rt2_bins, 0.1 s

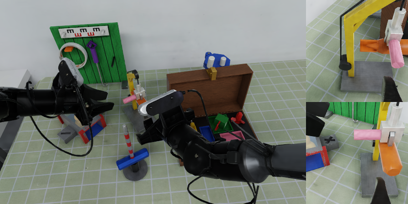R 364 48 147, 79 42 -44, 47 -88 0, 46. L 400 175 167, 41 -77 -49, -88 -47 1, 35. Camera 18 34 588, 66 3 -75, -1 -100 -5

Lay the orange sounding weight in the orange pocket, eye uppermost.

0 134 130 126 127 128 129 138 128 128 128 128 128 128 163
